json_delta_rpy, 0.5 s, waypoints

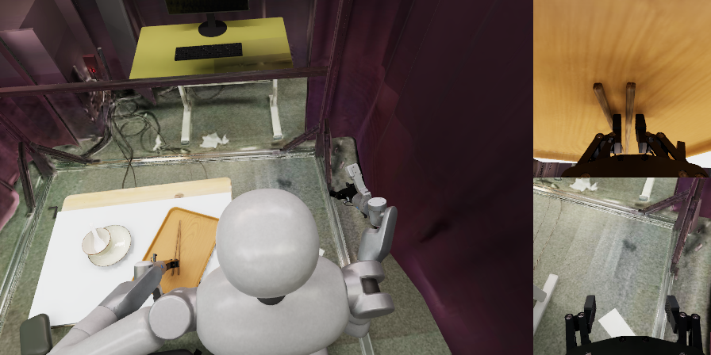R 462 -329 162, 77 22 -60, 27 -96 -1, 69. L 282 377 21, 46 -11 -88, 9 99 -7, 13. Camera -161 12 1260, 54 -4 -84, -11 -99 -2

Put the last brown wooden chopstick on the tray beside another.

{"left": {"position": {"x": -16.9, "y": 1.2, "z": 54.8}, "rotation": {"roll": 0.3, "pitch": -0.1, "yaw": 0.0}, "grip": 0.78}}
